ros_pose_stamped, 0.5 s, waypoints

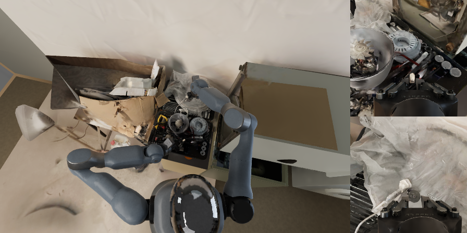R 713 -107 83, 31 4 -95, 10 -99 -1, 26. L 376 -22 78, 41 -57 -71, -82 -58 0, 16. Camera 67 55 1201, 40 -2 -92, -4 -100 1
right_pose: {position: {x: 0.7132, y: -0.1070, z: 0.0833}, orientation: {x: -0.986, y: -0.049, z: -0.158, w: 0.011}}
right_gripper: {position: 0.0257}
left_pose: {position: {x: 0.3758, y: -0.0216, z: 0.0782}, orientation: {x: 0.821, y: -0.425, z: 0.339, w: 0.175}}
left_gripper: {position: 0.0161}

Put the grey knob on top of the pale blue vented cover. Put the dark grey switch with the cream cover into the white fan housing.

right_pose: {position: {x: 0.7096, y: -0.1068, z: 0.0943}, orientation: {x: -0.986, y: -0.051, z: -0.156, w: 0.009}}
right_gripper: {position: 0.0000}
left_pose: {position: {x: 0.3751, y: -0.0217, z: 0.0779}, orientation: {x: 0.821, y: -0.424, z: 0.339, w: 0.175}}
left_gripper: {position: 0.0000}
